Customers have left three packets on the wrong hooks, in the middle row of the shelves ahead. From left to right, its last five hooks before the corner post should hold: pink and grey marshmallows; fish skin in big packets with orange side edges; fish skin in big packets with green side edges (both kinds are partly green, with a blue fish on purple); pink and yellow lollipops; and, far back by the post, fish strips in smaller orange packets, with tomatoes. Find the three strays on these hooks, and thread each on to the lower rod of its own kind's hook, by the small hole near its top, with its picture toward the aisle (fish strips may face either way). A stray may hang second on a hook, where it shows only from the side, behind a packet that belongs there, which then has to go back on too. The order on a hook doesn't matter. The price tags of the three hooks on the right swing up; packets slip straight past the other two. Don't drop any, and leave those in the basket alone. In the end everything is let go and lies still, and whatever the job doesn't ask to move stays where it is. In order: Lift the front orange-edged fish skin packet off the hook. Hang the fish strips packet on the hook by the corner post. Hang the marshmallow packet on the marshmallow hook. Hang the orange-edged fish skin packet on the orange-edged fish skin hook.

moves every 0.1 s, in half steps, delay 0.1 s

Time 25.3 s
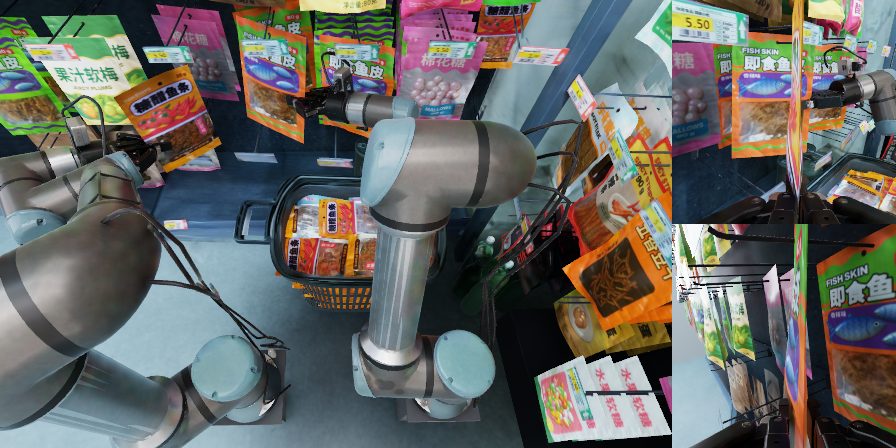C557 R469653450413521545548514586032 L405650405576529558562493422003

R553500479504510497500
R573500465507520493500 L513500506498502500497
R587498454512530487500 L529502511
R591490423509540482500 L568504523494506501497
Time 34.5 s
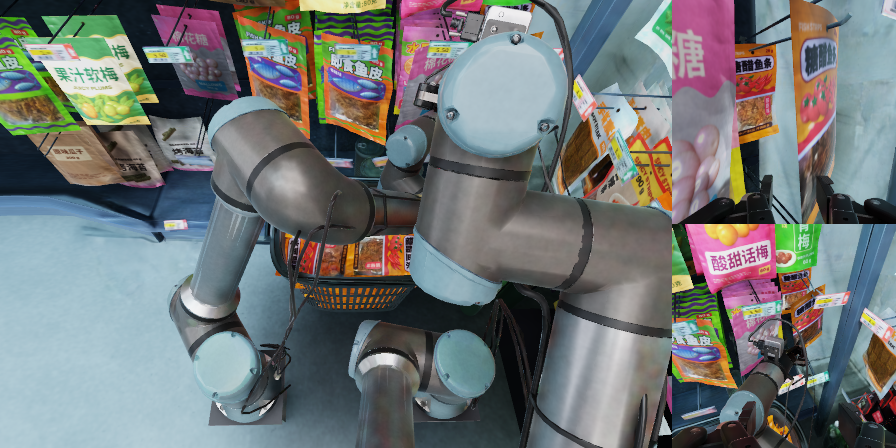C557 R547588360528564571593500463070 L583652442564524573575499434040

L414482364491498508530
L374482396496504503530
L337482426502508500530
L313482451505510495518
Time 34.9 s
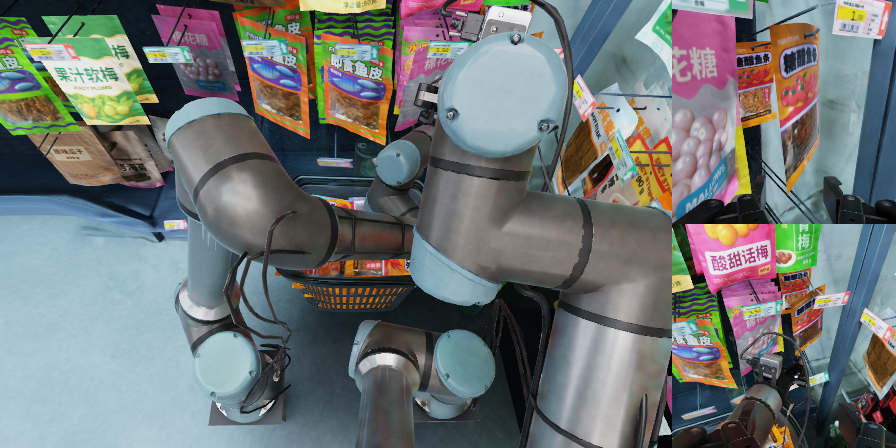C557 R547588360528564571593500463070 L571650425562529572576500435065

L300480468507512495500
L322482478507512495500
L348484483505510495500
L394488488505508495500
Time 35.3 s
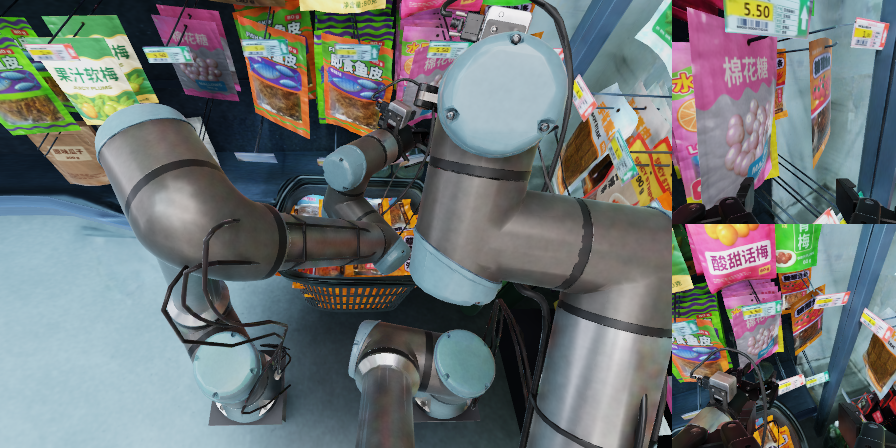C557 R547588360528564571593500463070 L548648422566526570572500431070

L433492493504504497500
L462494495
L481496498
L491496498
